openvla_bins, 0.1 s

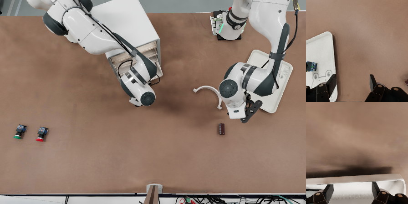R -99 -121 1129, -22 -31 93, -93 35 -10, 74. L 471 37 973, 53 26 81, -61 78 15, 65. Camera 1045, -3 -33 -94

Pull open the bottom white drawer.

132 136 125 119 131 127 212 124 133 127 133 124 141 185
